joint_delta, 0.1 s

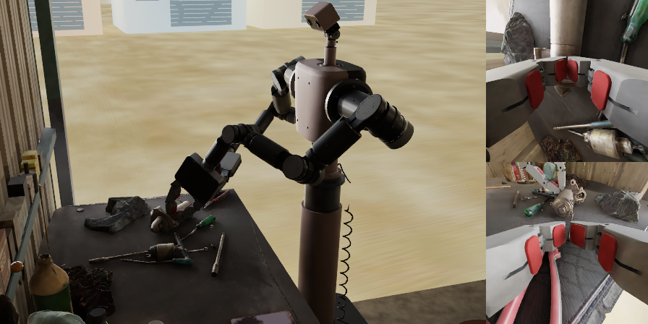R joints -116 51 -122 102 -36 15 -135, 441 -184 35, 59 73 -36, 78 -63 1, 9. L joints -130 -105 148 -70 -16 69 69, 576 16 54, 42 -40 -82, -59 56 -58, 11. Torso joints 90. Base. Camera 752 1659 856, -24 -91 -34, -97 26 0

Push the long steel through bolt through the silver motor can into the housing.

R501498499501500499501499 L497495501511500499499499 B500500500
